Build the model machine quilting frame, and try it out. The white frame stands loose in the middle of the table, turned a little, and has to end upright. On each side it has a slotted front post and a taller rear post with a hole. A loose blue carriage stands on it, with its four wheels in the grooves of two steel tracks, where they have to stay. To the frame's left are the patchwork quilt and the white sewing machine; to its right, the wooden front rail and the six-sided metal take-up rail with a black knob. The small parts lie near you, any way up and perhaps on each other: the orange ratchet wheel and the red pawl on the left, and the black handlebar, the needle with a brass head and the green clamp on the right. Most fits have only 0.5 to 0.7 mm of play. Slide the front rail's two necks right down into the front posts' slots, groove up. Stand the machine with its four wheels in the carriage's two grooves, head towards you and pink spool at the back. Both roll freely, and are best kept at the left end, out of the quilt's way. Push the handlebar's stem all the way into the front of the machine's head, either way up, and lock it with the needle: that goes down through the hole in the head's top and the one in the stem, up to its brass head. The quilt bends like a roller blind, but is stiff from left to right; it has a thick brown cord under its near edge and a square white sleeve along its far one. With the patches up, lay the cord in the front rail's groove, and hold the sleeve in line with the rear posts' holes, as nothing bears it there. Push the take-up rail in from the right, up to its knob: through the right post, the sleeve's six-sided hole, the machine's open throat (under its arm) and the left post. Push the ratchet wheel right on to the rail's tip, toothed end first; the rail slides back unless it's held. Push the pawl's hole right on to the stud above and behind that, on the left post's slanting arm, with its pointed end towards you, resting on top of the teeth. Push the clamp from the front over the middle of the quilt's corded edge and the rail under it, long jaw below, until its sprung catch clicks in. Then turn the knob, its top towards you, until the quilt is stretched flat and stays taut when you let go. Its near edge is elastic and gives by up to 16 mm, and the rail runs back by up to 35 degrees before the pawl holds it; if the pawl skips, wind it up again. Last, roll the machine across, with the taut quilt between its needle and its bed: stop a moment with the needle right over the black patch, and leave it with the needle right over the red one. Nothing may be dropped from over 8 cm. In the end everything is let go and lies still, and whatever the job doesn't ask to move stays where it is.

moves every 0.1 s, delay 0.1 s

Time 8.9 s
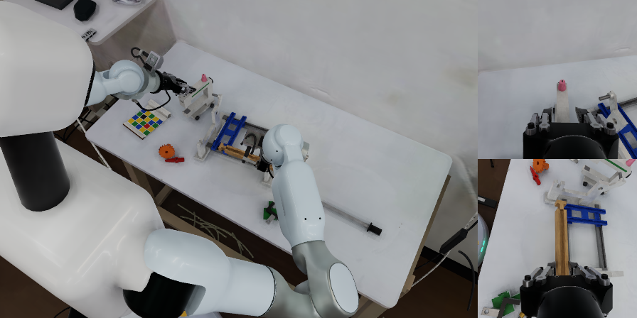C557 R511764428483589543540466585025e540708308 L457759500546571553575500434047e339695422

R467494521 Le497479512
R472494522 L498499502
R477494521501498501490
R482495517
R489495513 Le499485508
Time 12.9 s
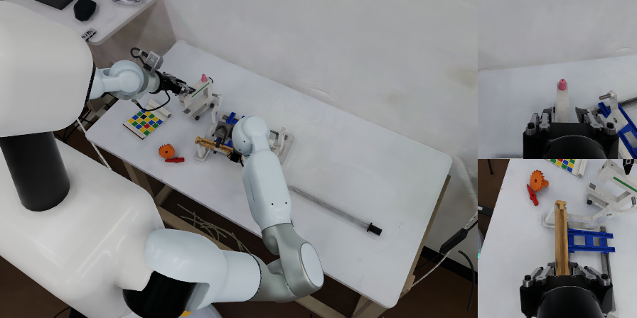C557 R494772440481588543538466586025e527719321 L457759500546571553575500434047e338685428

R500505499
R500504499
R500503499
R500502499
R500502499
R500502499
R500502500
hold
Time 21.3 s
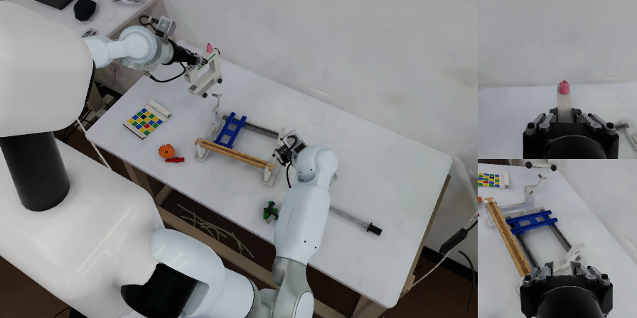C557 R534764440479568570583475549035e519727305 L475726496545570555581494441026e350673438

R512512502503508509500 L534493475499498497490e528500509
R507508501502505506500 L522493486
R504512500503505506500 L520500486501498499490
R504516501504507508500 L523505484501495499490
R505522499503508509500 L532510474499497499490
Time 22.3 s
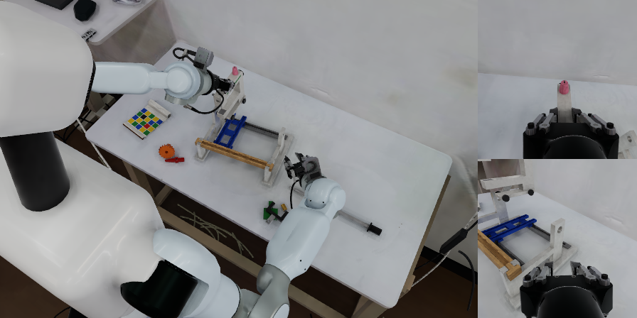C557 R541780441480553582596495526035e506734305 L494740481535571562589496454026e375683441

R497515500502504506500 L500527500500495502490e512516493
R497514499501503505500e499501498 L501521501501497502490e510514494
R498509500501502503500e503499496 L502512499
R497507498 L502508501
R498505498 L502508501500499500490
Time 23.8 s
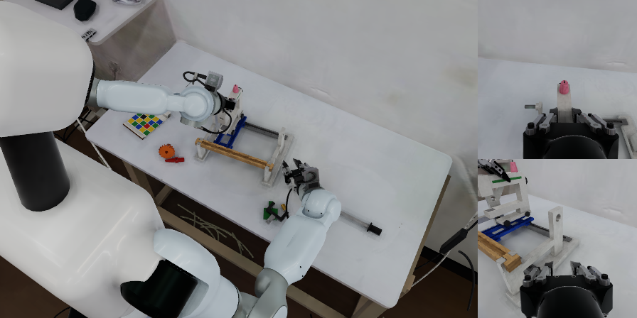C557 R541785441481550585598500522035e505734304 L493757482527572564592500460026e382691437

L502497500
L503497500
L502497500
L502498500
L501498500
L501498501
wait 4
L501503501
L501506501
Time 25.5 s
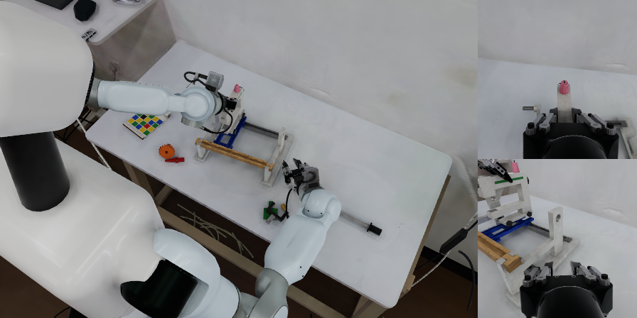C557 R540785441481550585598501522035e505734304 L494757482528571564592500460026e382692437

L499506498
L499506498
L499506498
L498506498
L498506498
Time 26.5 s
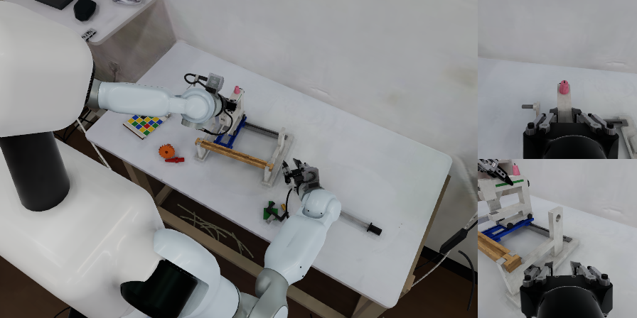C557 R540785441481550585598501522035e505734304 L493759482528571564592500460026e382692437

L496504500
L498504499
L497504499
L497504499
L497504499
L498503499
hold
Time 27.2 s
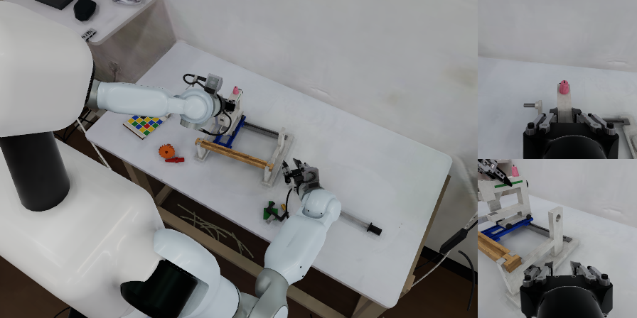C557 R540785441481550585598501522035e505734304 L493760482528571564592500460026e381692437

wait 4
L499500500500499500517
L499500500500499500517
L500500499499500500515
L501501499499500500505
hold
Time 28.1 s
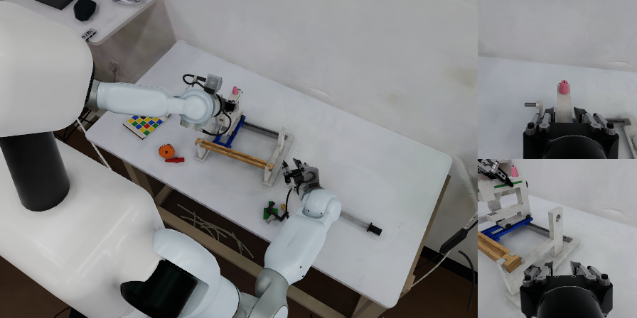C557 R540785441481550585598501522035e505734304 L492760482528572564592500460041e381692437

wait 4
L497492493
L494485486
L494480483
L493480484
L496487490
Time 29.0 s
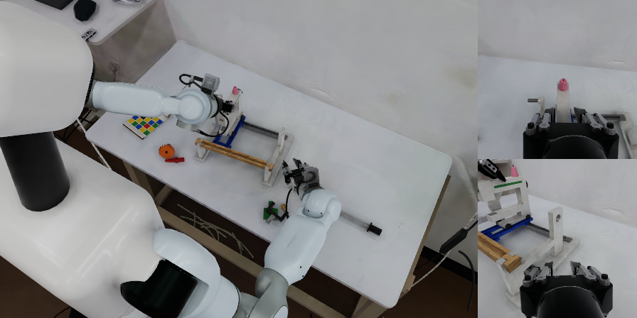C557 R540785441481550585598501522035e505734304 L490754476527572564592500461042e380692437

L499495497
hold
L499500501
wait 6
R500498485498495499516
R499497470496489498516
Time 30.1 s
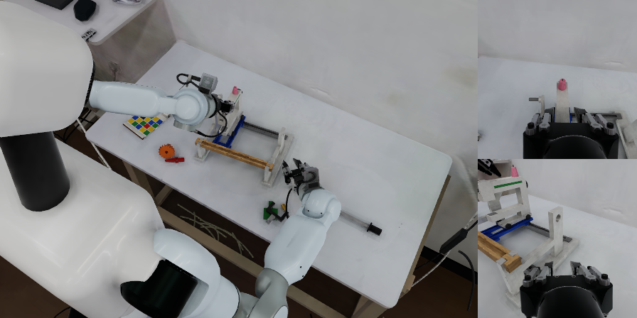C557 R539784440478550584597501525039e507733302 L490752475528572564592500461042e379691437

R504499475497493498511
R504501474497493498500
R497499467496489498500
R502499465495490497500
R503499465496490497500
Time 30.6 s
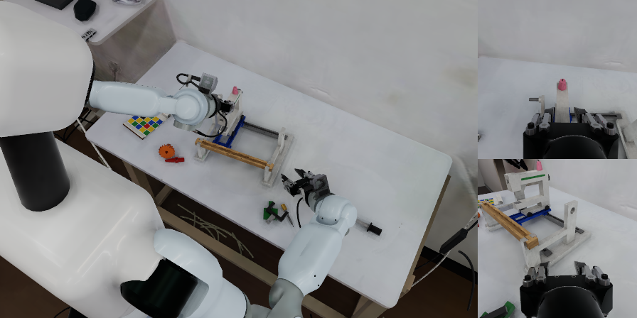C557 R540782425467556576591499541050e514729295 L490752475528572564592500461042e379691437

R500499463496488497500
R501500465495489497500
R501499465495490497500
R500498463495489498500
R501499465496489498500
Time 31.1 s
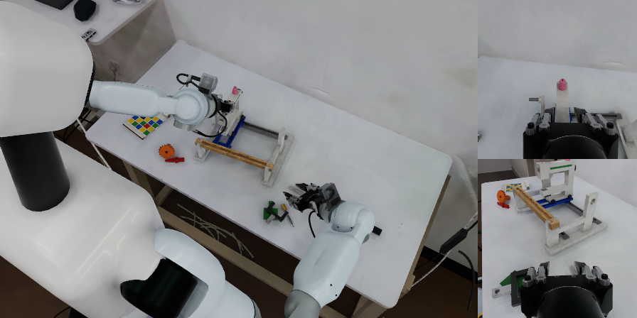C557 R539781408454562563581499559050e522723287 L490752475528572564592500461042e379691437

R502499467496490497500e521479482
R500500468496491498500e522477482
R502501469496491497500
R502501475496493498500
R501500486498496499500
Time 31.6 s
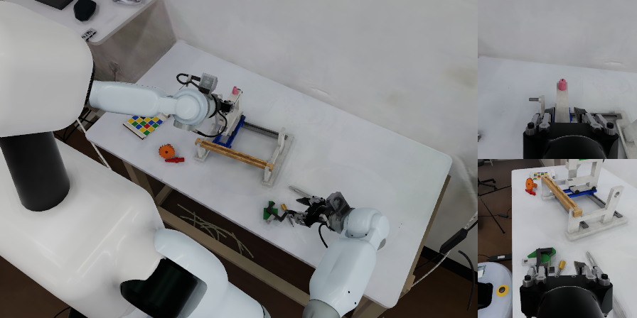C557 R539780394448567552571500571050e530715281 L490752475528572564592500461042e379691437

R500500489499497499500e513484493
R499500489498496500500e515481492
R502501486497496499500
R503499490499497499500
R500500491499497499500
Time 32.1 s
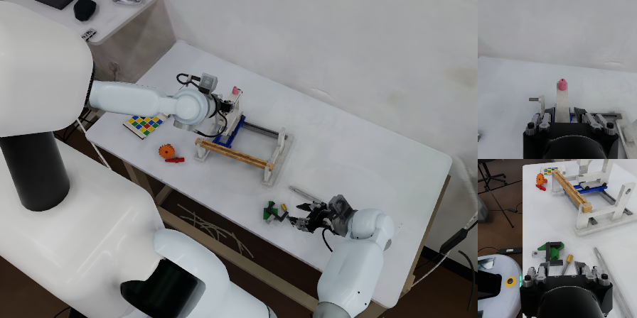C557 R539779389446569548567501574050e535709278 L490752475528572564592500461042e379691437

R499501491499497499500e510486495
R499501491499497499500e512484494
R502500490498498499500
R502499495
hold
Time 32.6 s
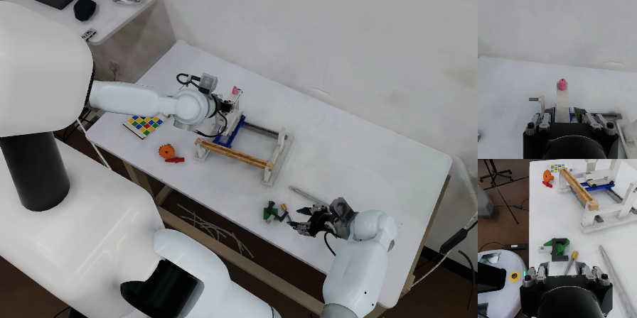C557 R539779386445570545564501577050e537705277 L490752475528572564592500461042e379691437

hold
hold
R493507503
R489512505499500499500
R487513506
R489510506
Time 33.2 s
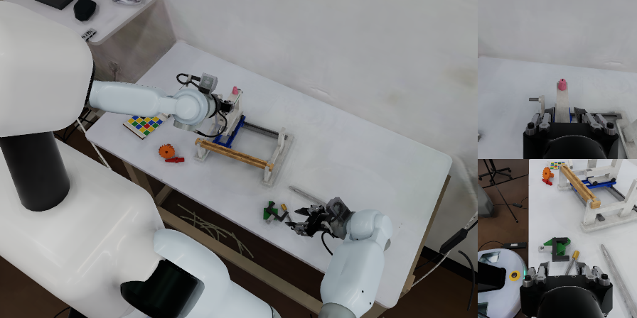C557 R536782387445571545564501577050e537706277 L490752475528572564592500461042e379691437

R491510505e503498503
R493509504e504497503
R497507502
R500505503
R497505504
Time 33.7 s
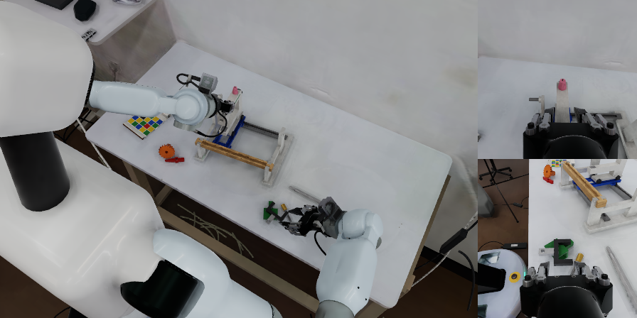C557 R533786389445571544564502577050e537706278 L490752475528572564592500461042e379691437

R496506504
R496506504
R498504503
R499501502e503497501
Re503496500
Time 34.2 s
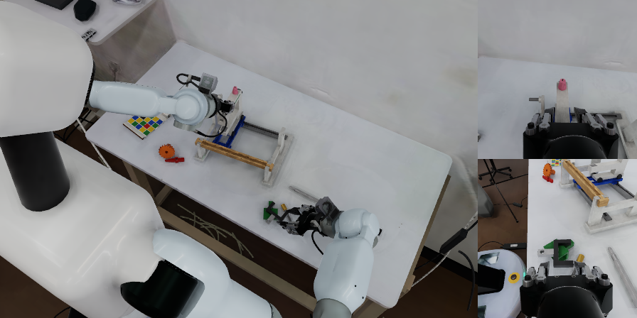C557 R532788390445571544564502577050e537707279 L490752475528572564592500461042e379691437

hold
hold
hold
hold
R500500501500500499460
R500500501500500499460
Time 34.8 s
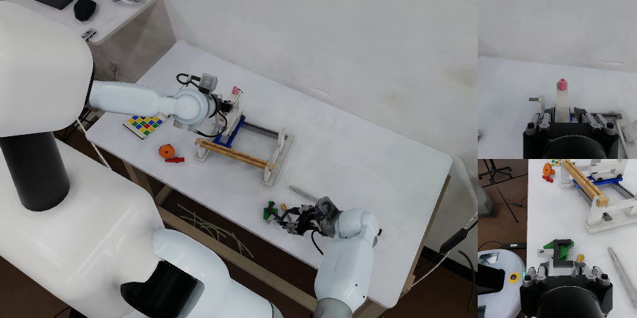C557 R532788390445571544564501577039e538706279 L490752475528572564592500461042e379691437

R500501499500500500460
R501501499500500500463
R500501499500500500463
R500501499500500500463
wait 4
R500494500
R500488500
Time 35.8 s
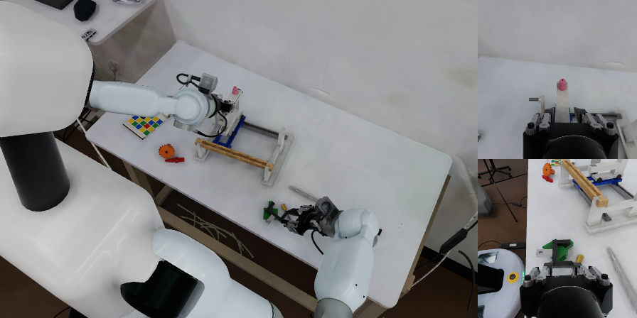C557 R532787390446571544564501577037e538706279 L490752475528572564592500461042e379691437

R500482501
R500481501
R500482501
R501482500
R501488501
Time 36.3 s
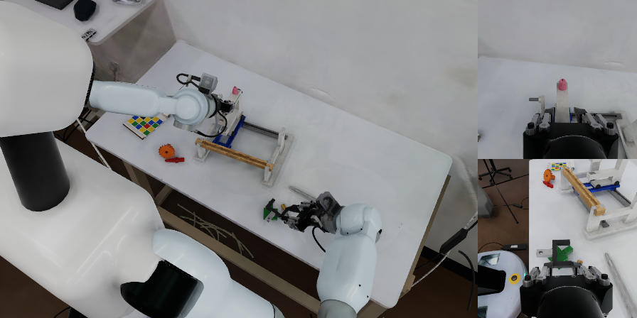C557 R532780390445571544564502577037e539703277 L490752475528572564592500461042e379691437

R501494501
R500498501
R500498501
R500498501
R500498501
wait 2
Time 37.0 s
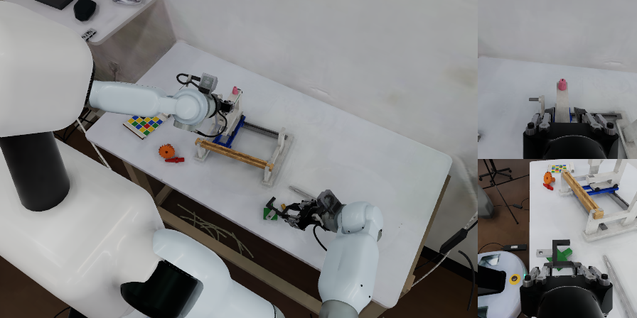C557 R532778390445571544564501577037e539702276 L490752475528572564592500461042e378691437

hold
hold
R502495501501501495490 L497490489497503497534
R503491501502503490490 L495479479494506494534
R502492498501502491490 L497479482495505495525
R502493496501501491490 L498478480495505494507
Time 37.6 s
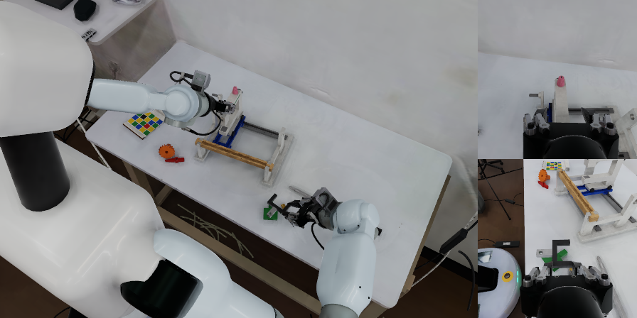C557 R533775391453575547566494575037e540699273 L488748470534574558590493456075e371689438

R504491498502502488490 L497476475493506493500
R503489498502502487490 L495472474492507493500
R502490497502502488490 L496471472492507493500
R503490497502502488490 L496470474493507493500
R503490497502502488490 L496471474493507493500
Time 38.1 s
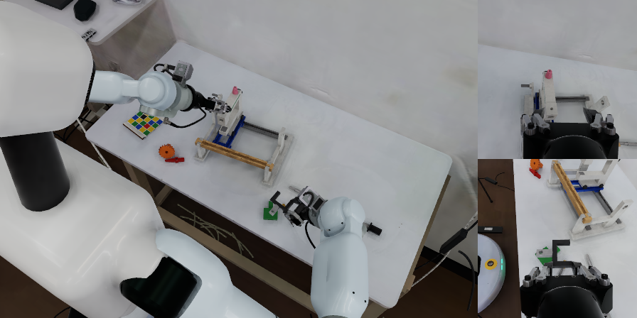C557 R535770391473581553567477571037e541692266 L485736456548576543583476449075e359684437

R503489498503501487490 L495471474493506493500
R502489498503501487490 L495470474493506492500
R501489498503501488490 L496471474493507492500
R500490499503500488490 L495472474493507493500
R499491500503500488490 L494472474493507493500
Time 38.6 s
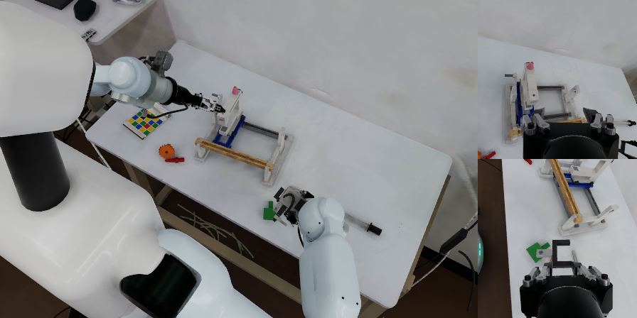C557 R537764391493581558562458567037e541686260 L482723443562575525573459445075e346679435

R498490501504500488490 L494472474493507493500
R495489503505500486490 L494472475493506493500e480495491
R492488505506500484490 L495472474493506493500e481496491
R489494503503499491490 L497483484496504496500
R487495504504499491490 L499494496
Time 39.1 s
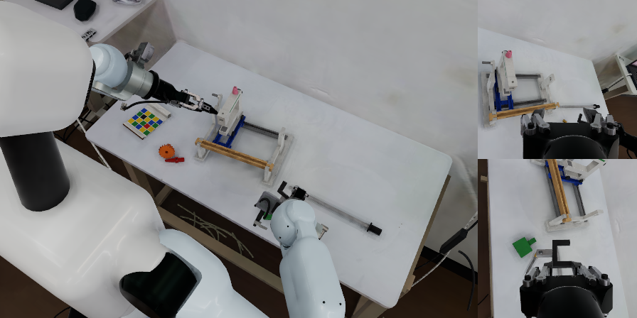C557 R536758393511576564550440562037e540685258 L480711431571570510562445444075e337676432

R492490507506500485490
R483488508507498484490
R483488509507497484490e486524499
R485488510508497484490e471538493
R484490508508498486490
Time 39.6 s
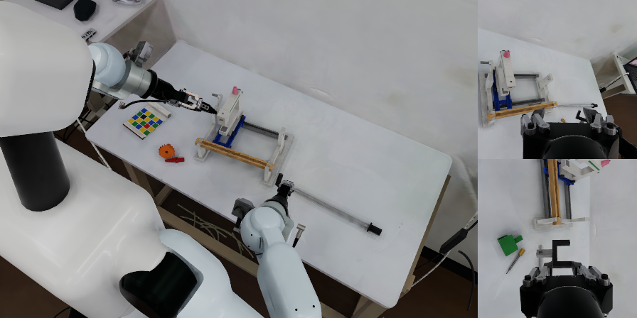C557 R534751398532560574525420554037e535692258 L480711431571570510562445443075e337676431

R484491507508498487490
R484490508508497486490e472527493
R485491508508496486490e473523493
R486492507508496486490
R487492506508496485490
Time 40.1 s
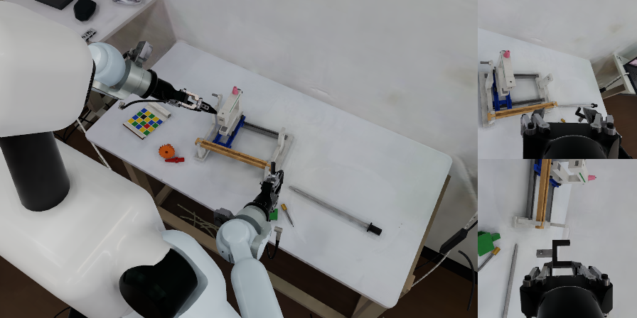C557 R529743402541537583498409541037e523705254 L480711431571570510562445443075e337676431

R487492507507495485490e477515494
R488492507507494485490e473516492
R491491506508495486490
R491491507508494486490
R489491508507493485490e481511497
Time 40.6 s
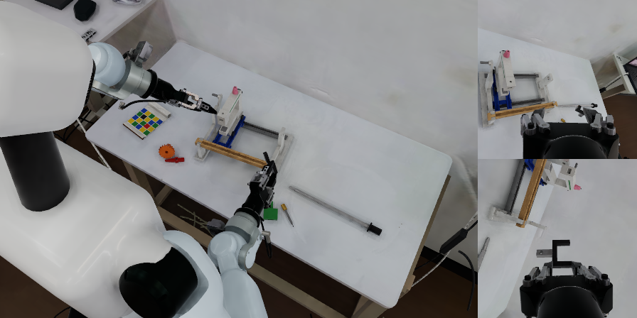C557 R523736406539512591469408525037e515710253 L480711431571570510562445443075e337676431

R489491508507493485490e477513496
R492490506508494486490
R491491507507493486490
R490490509507492485490e486510502
R488491510507491485490e482513503
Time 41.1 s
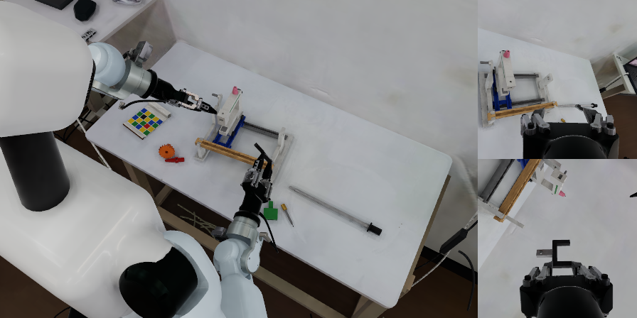C557 R517729411524489597442419506037e511714253 L480711431571570510562445443075e337676431

R492492508507492486490
R490493509507491486490
R489492511507490485490e496511512
R487494511506490485490e495512513
R491492510507491486490
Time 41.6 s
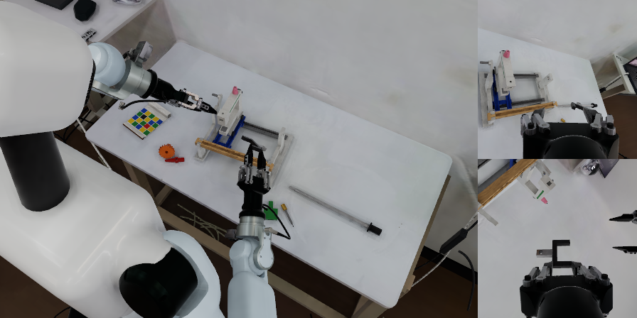C557 R510725415502474596424437485037e509718257 L480711431571570510562445443075e337676431

R489491511507489486490
R488493512506489486490
R487493512505489485490e508507519
R486493511505488485490e508507520
R489490511506489486490
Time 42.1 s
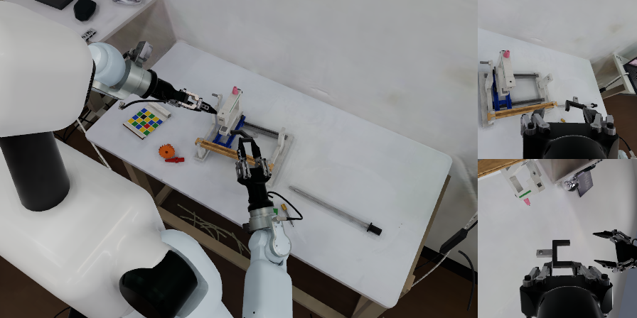C557 R503721419475466591416460462037e513720266 L480711431571570510562445443075e337676431

R489491512505488486490
R487492512504487486490
R488492511504487486490
R487492511504487486490 Le498495501
R488493511504488486490 Le498495501
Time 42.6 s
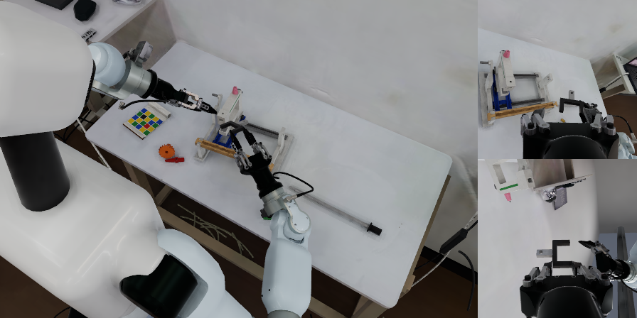C557 R496716424448468579421484441037e521721277 L480711430571569509561445443075e337675431

R493495508502493491490 L498500502
R494496507501494493490
R491498505501492493490
R493496506502493493490
R494497506502494494490
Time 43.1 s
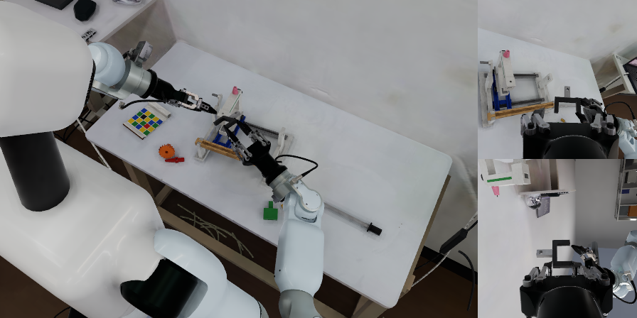C557 R493714427434474570428497431037e527719287 L480711431571570510561445443075e337674432

R492498505501494494490
R493497505501495494490
R493497505501495494490
R494499504501495496490
R496499503501497498490
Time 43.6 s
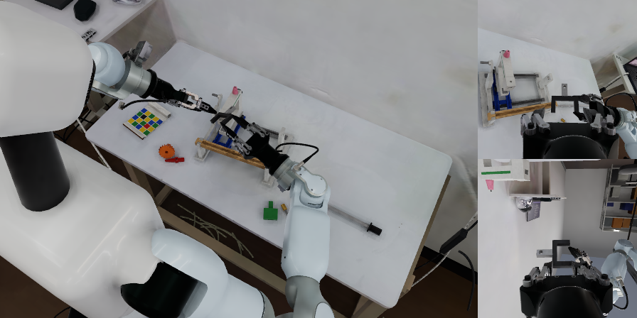C557 R490712429425479563434505425037e530718292 L480711431571570510561445443075e336674432

R498501502
R498502501
R498502500
R497501500
R498501500
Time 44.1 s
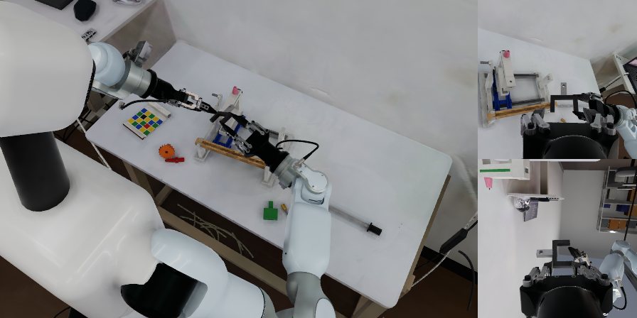C557 R490712429425480563435506424037e530718294 L480711431571570510561445443075e337674432

hold
hold
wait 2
L507507500
L513512500
L513514498499499500500
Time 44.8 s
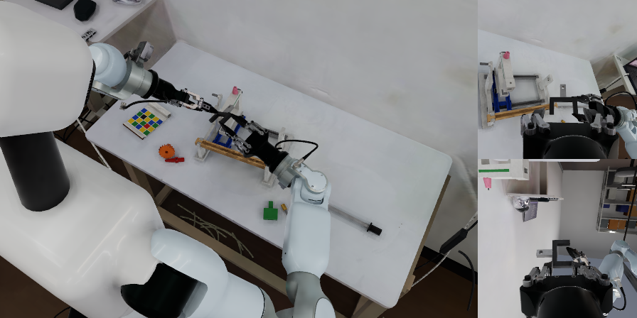C557 R490713429425480563435506424037e530718294 L482712431571569510561445443075e338675432

L510512499
L508510499
L507509500
L506508500
L505506500
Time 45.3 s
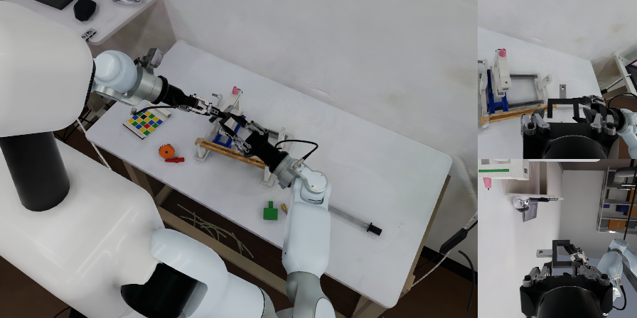C557 R490713429425480563435506424037e530718294 L486716431571569511562445444075e343679433

L505506500
L506506500
L506507500
L504505500
L501503499
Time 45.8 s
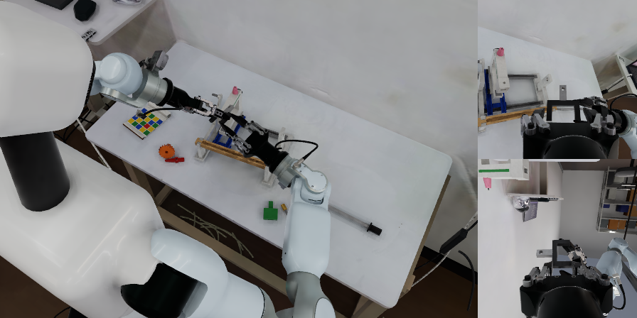C557 R490713429425480563435506424037e530718294 L488718432571569511562445444075e345680434

hold
hold
hold
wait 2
L501500500500500500460
L500500500500500500460
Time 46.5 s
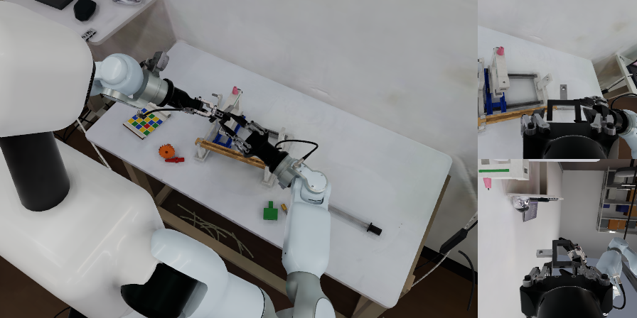C557 R490713429425480563435506424037e530718294 L488719431571569511562445444066e345680434

L500500500500500500460
L501500500500500499460
L501500500500500500460
L500499499500500500460
hold
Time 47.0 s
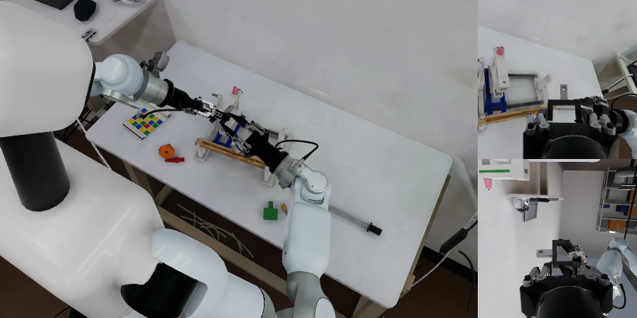C557 R490713429425480563435506424037e530718294 L488719431571569511562445444062e345680434

hold
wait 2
R500499500500500500514
R500500500500500500512
R500500500500500500511
L499501502
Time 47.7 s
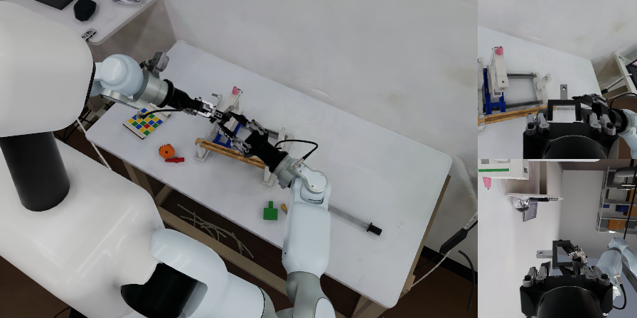C557 R490712429425480562435506424048e530718294 L489719431572569511562445444062e345680434

L500501502
L500501502
hold
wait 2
R506502495
R511503491
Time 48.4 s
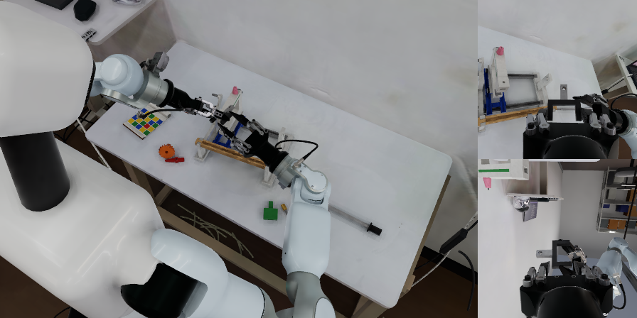C557 R490713429424479562436506424049e530718294 L488719431571569511562445444062e345680434

R515504489
R511503493
R509502494
R508501494
R509502494
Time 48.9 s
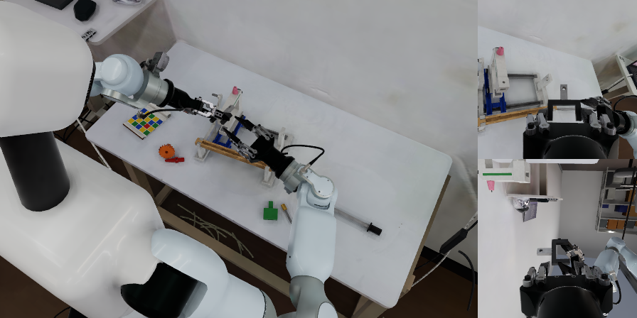C557 R494714425424480562436506424049e531717292 L489719431571569511562445444062e345680434

R508502494
R508502494
R508502495
R507501496
R504500498
